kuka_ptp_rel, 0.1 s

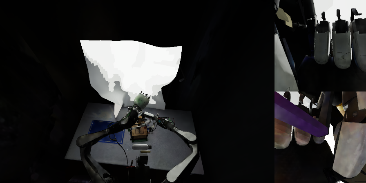R joints -33 -75 89 -38 50 44, 428 -14 211, -52 78 34, -83 -55 1, 23, tips 43 97 69, 47 47 75, 26 76 6, 41 75 -7, 54 72 -21. L joints -26 -77 49 69 41 19, 483 -42 447, 27 -58 -77, 67 -46 58, 39, tips 45 -103 69, 44 -39 72, 25 -71 7, 30 -78 -18, 50 -69 -22. Camera -42 23 1209, 64 -3 -77, -3 -100 1

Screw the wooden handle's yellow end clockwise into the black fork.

R: GRIP(0.0)
L: PTP_REL {A1 -0.29, A2 -1.35, A3 0.43, A4 -1.51, A5 4.37, A6 -0.91}
L: GRIP(43.9)
